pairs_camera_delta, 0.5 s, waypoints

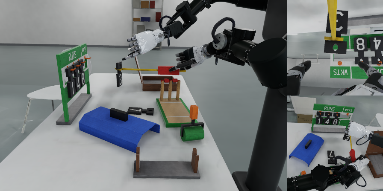R -69 -163 893, -82 43 36, -22 35 -91, 78, tips 0 82 196, 0 185 206, -11 117 143, -31 122 144, -48 130 145. L 112 -102 874, -85 49 19, 21 -1 98, 22, tips 26 106 197, 28 159 206, 31 119 145, 49 121 142, 66 128 140. Camera 370, 1 -93 -36

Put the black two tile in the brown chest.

R: position x=-34 y=+30 z=+17 rotation rx=-3.7 ry=+0.2 rz=-1.3 grip=+6 thumb thumb_x=+0 thumb_y=+1 thumb_z=+0 ring ring_x=+0 ring_y=+0 ring_z=+0 | L: position x=+0 y=+0 z=+0 rotation rx=+0.0 ry=-0.1 rz=+0.1 grip=-22 index index_x=+0 index_y=+0 index_z=+0 little little_x=+0 little_y=+0 little_z=+0
